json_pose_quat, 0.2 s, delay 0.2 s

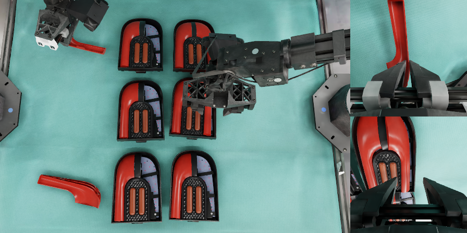R -11 -108 86, -15 -1 -99, -5 -100 1, 46. L 179 262 50, -25 7 -97, -93 27 26, 5. Camera -192 -10 791, 23 -1 -97, 1 -100 1
{"right": {"position": [-0.011, -0.108, 0.086], "rotation": [0.005, 0.997, -0.028, -0.076], "gripper": 0.046}, "left": {"position": [0.179, 0.262, 0.050], "rotation": [0.078, 0.596, -0.793, -0.103], "gripper": 0.005}}

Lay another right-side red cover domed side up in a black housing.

{"right": {"position": [-0.012, -0.104, 0.090], "rotation": [-0.002, 0.997, -0.027, -0.076]}, "left": {"position": [0.180, 0.261, 0.051], "rotation": [0.076, 0.596, -0.793, -0.101], "gripper": 0.000}}
